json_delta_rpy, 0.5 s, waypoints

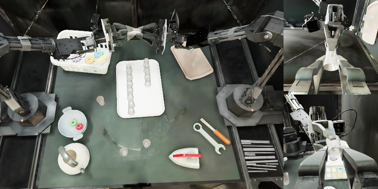R 243 -17 254, 15 97 17, 99 -15 0, 26. L 243 12 255, 32 -95 0, 0 0 -100, 32. Camera -295 -3 842, 41 -2 -91, -5 -100 0

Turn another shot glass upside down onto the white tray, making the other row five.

{"right": {"position": {"x": -0.7, "y": -1.9, "z": 0.8}, "rotation": {"roll": -0.2, "pitch": 0.2, "yaw": -0.1}, "grip": 0.33}, "left": {"position": {"x": 1.0, "y": 1.8, "z": 0.0}, "rotation": {"roll": 0.2, "pitch": 0.0, "yaw": 0.3}, "grip": 0.86}}
